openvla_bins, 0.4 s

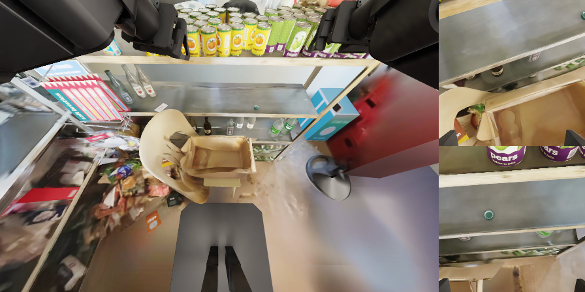R 280 -257 319, 6 -25 97, 100 9 -4, 75. L -110 -231 304, 22 -14 96, 94 31 -17, 64. Base. Camera 247, 1 -49 -87

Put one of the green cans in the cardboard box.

128 128 128 128 128 128 191 128 128 128 128 128 128 163 144 124 128
